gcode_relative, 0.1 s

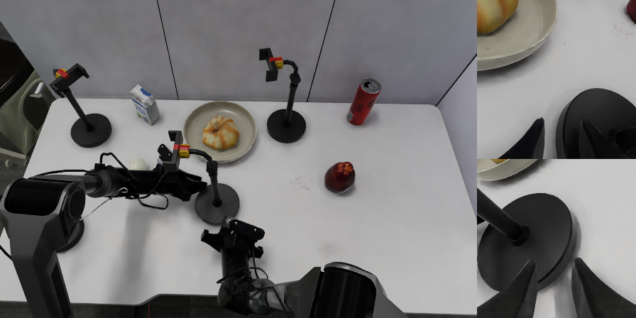R 282 30 37, 83 11 -54, -13 -91 -40, 22. L 391 118 36, 30 -78 -55, -71 -57 42, 23. Camera -9 -4 846, 51 2 -86, 4 -100 -1

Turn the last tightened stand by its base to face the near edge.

T1 G91 G1 X2.9 Y2.6 Z-5.4 A0.0 B0.0 C0.0 S21.8
T2 G91 G1 X-2.1 Y-2.6 Z-4.8 A0.0 B-0.1 C0.0 S22.4
